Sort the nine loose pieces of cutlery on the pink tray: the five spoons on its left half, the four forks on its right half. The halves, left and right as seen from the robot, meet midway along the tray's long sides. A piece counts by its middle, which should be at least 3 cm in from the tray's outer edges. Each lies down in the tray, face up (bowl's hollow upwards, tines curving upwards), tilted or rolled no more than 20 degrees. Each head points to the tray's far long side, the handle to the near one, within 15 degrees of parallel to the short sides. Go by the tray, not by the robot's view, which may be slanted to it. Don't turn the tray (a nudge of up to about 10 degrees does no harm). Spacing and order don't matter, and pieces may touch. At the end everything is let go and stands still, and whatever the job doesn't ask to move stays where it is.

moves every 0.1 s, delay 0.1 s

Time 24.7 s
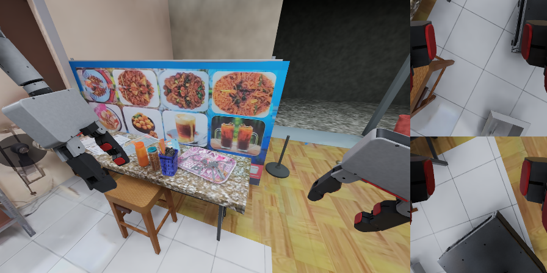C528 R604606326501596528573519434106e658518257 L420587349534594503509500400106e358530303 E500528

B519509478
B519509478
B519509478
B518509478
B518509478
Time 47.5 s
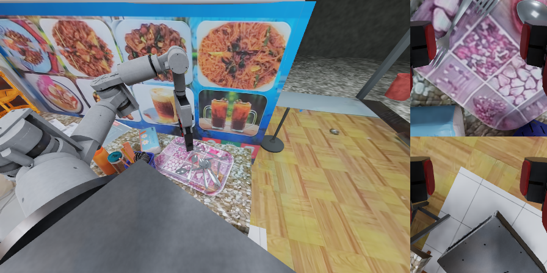C543 R635600245517596523523519405106e641512157 L474644392500600500544500410106e413550371 E535543

L516498460500457500500
L516499460500457500500
L515499461500458500500
L512499470500467500500
L509499478500477500500
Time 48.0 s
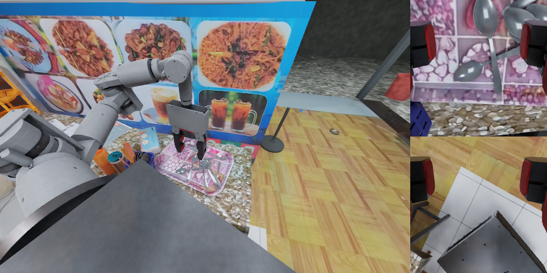C543 R635600245517596523523519405106e641512157 L482643371499600500594501465106e417549371 E535543

L504499489500489500500
L500500498
hold
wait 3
L499503495495500499471
L498507490490499498471
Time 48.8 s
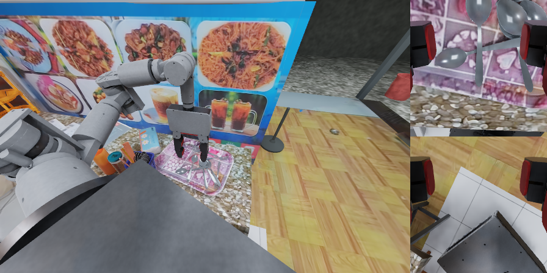C543 R635600245517596523523519405106e641512157 L483643368500600498597499474072e418549371 E535543

L497509489489499499481
L497511489490500499484
L498513492492499499506
L498514495494499500486
L499514497497500500500
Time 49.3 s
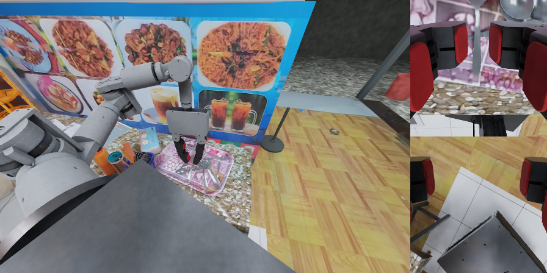C543 R635600245517596523523519405106e641512157 L482650364502598481597494476036e415554371 E535543

L499516498499500500507
L500515499499500500494
L500513500
L500511500500500500512
L500510500
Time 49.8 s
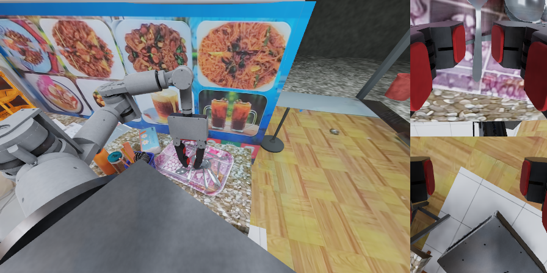C543 R635600245517596523523519405106e641512157 L482657363502598480597493476041e414557372 E535543

L500507500
L500505500500500500507
L500503500500500500479
L500501500500500500462
hold
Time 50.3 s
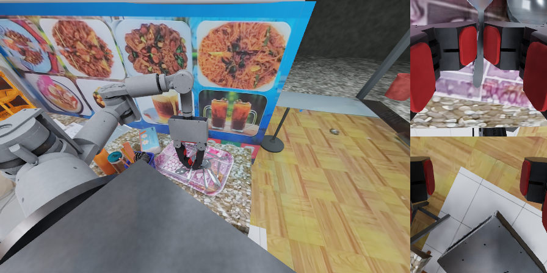C543 R635600245517596523523519405106e641512157 L482659363502598480597493476002e414559371 E535543

hold
hold
hold
hold
L500498500
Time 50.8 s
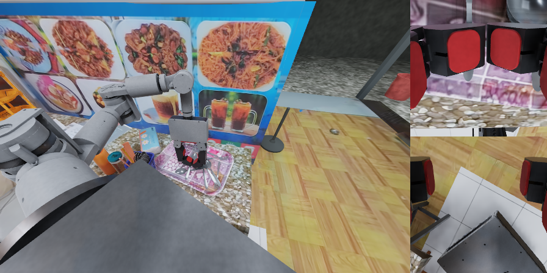C543 R635600245517596523523519405106e641512157 L481659363502598480597493476002e414558371 E535543

L500497500
L500489500
L500481500
L491476505
L481475510
L487486507
L497496502
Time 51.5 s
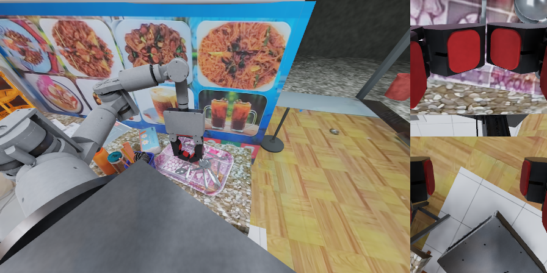C543 R635600245517596523523519405106e641512158 L476649366502598480597493477002e412554371 E535543

hold
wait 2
L505489503506500500540
L510479507513500501540
L517484513514500501540
L522493517513500501540
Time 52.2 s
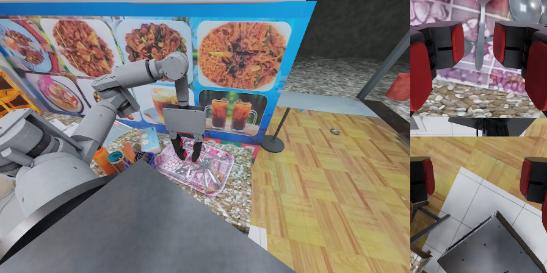C543 R635600245517596523523519405106e641512157 L481643369501600493597498476035e414550371 E535543

L514497510507501501540
L504498503502501500533
L500499501500500500540
L500500500500500500509
hold
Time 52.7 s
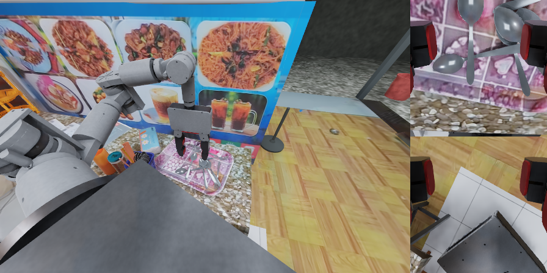C543 R635600245517596523523519405106e641512157 L484643371500600500597500475106e417549371 E535543

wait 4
L496507498500500499471
L492514496499501497471
L491514496499502496482
L491512496499502496483
L494513497
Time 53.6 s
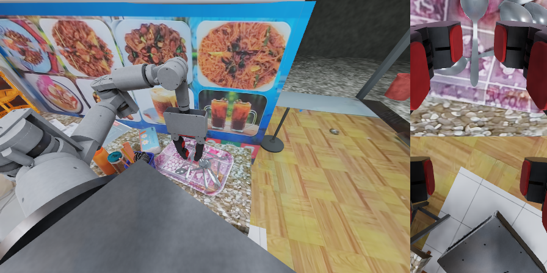C543 R635600245517596523523519405106e641512157 L481649369505600499596495473057e411552371 E535543

L496514498499500499487
L498514499500501499494
L498515500500500499512
L499515500
L500513500
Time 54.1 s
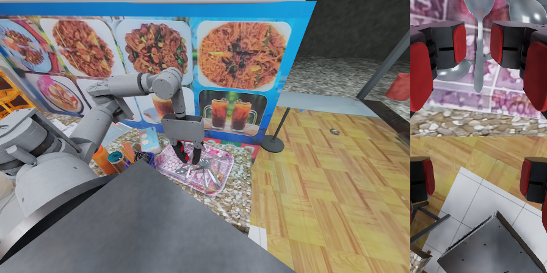C543 R635600245517596523523519405106e641512157 L479656369507600498596493473020e406557371 E535543

L500511500500501500507
L500510500
L500507500
L500505500500500500513
L500503500500500500468
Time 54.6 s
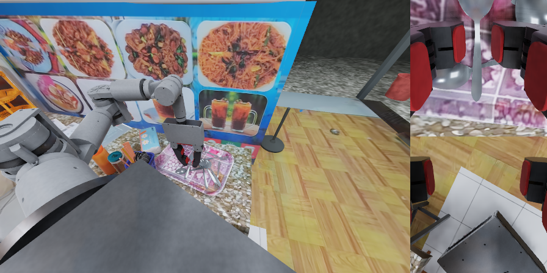C543 R635600245517596523523519405106e641512157 L479661369507600498596493472041e405559371 E535543

L500501500500500500463
hold
hold
hold
hold
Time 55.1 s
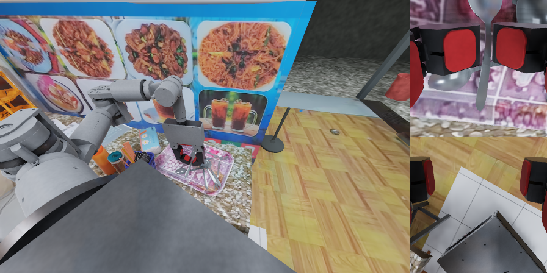C543 R635600245517596523523519405106e641512157 L479661369507600498596493472002e405559371 E535543

L500498500
L500497500
L500489500
L500481500
L490477504e495495499
L480476508e486497498
L485486506
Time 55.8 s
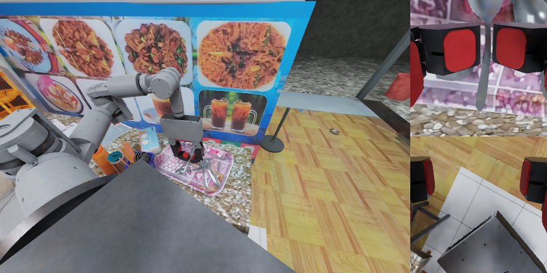C543 R635600245517596523523519405106e641512157 L475652370507600498596493471002e404558370 E535543

L496496502
hold
hold
hold
L487499506500502501506
L473499512500504501500
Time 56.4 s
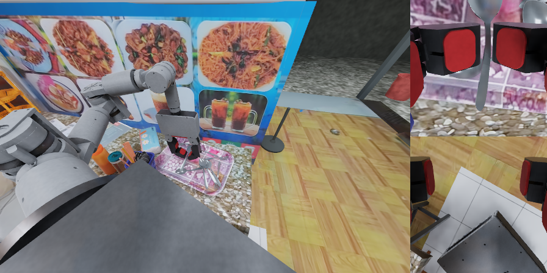C543 R635600245517596523523519404106e641512157 L473651372506600498595493470002e398557369 E535543

L457498519500506501500
L447497524500508501500
L445501525501508501500
L446506524501508501500
L468518513500505500500
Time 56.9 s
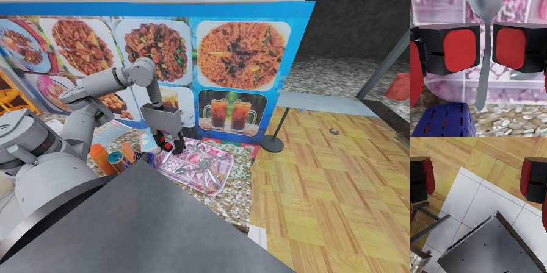C543 R635600245517596523523519405106e641512158 L447651384504600498590495456002e384559364 E535543

L490527504
L499517500
L499504500
hold
hold
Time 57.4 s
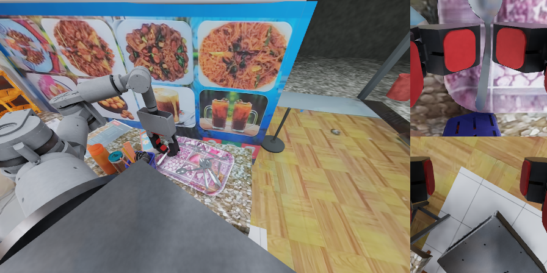C543 R635600245517596523523519405106e642513158 L444658384504600497589495456002e379562361 E535543

hold
R486504511501503508500 L500500500500500501514
R472508523503507516500 L500501500500500501505
R459512535505510524500 L500500500500500500510
R450516542505512529500 L500500500500500500510
R447518545505513531500 L500498500500500500527
